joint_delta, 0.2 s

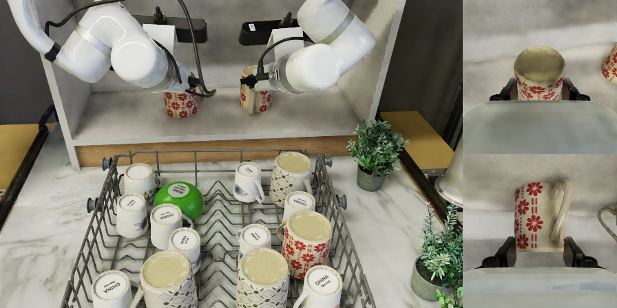R joints -7 -2 -40 -82 56 132, 233 -109 182, 85 17 -49, -19 98 0, 58. L joints 7 -2 -43 74 54 -124, 220 100 183, 81 -15 -57, -19 -98 -1, 59. Camera -619 48 601, 80 -8 -59, -9 -100 1

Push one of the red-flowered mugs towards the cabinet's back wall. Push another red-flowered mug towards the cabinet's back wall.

R483505497482492503487 L523503496512484507486
